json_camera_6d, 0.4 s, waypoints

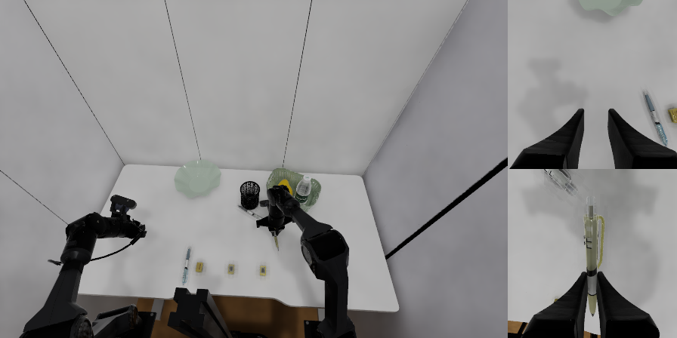R 81 245 959, 0 73 68, 99 -11 13, 9. L -391 194 829, 13 21 97, 95 25 -18, 24. Camera 965, 2 -63 -78
{"right": {"position": [0.081, 0.245, 0.959], "rotation": [-0.167, -0.672, 0.721, 0.986, -0.110, 0.125], "gripper": 0.009}, "left": {"position": [-0.391, 0.194, 0.829], "rotation": [0.285, -0.943, 0.171, 0.950, 0.255, -0.181], "gripper": 0.024}}

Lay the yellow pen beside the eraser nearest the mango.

{"right": {"position": [0.064, 0.260, 0.944], "rotation": [-0.564, -0.577, 0.590, 0.825, -0.424, 0.374], "gripper": 0.003}, "left": {"position": [-0.391, 0.194, 0.829], "rotation": [0.285, -0.943, 0.171, 0.950, 0.255, -0.181], "gripper": 0.025}}
